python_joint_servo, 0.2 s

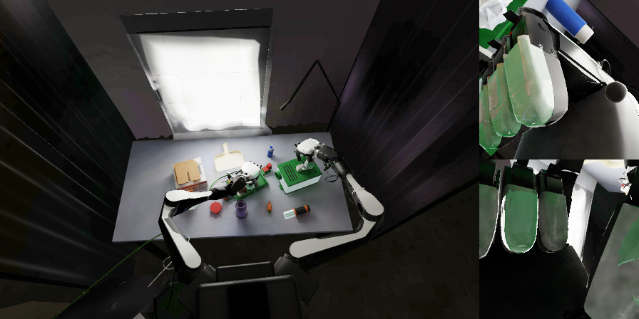R joints -23 -41 81 78 -23 -133, 475 -330 167, -23 65 -72, -96 -26 7, 34, tips 47 101 70, 48 42 73, 23 73 8, 36 71 -7, 49 71 -22. L joints 28 -97 78 -58 -25 120, 458 -95 31, -19 -50 -85, 85 -52 12, 24, tips 28 -98 75, 28 -46 78, 18 -73 13, 35 -70 1, 50 -70 -13. Camera -133 8 1280, 51 -2 -86, -9 -100 -2
right.servo_j([-0.407, -0.710, 1.419, 1.367, -0.401, -2.326])
right.gripper.move(0.034)
right.move_thumb(0.047, 0.101, 0.070)
right.move_index(0.048, 0.042, 0.073)
right.move_middle(0.023, 0.073, 0.008)
right.move_ring(0.036, 0.071, -0.007)
right.move_little(0.049, 0.071, -0.022)
left.servo_j([0.494, -1.689, 1.366, -1.014, -0.443, 2.088])
left.gripper.move(0.024)
left.move_thumb(0.028, -0.098, 0.075)
left.move_index(0.028, -0.046, 0.078)
left.move_middle(0.018, -0.073, 0.013)
left.move_ring(0.035, -0.070, 0.001)
left.move_little(0.050, -0.070, -0.013)

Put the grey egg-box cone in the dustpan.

right.gripper.move(0.040)
right.move_index(0.048, 0.043, 0.073)
left.servo_j([0.460, -1.666, 1.359, -1.074, -0.413, 2.143])
left.gripper.move(0.000)
